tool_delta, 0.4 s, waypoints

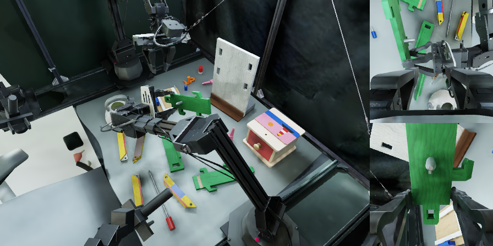R -47 619 637, 73 27 63, 10 87 -48, 51. L -83 481 644, 4 88 -46, -80 -25 -54, 37. Camera 794, -1 76 65, 100 1 0

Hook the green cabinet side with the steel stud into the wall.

R500499500500500500459 L541426540502507485499
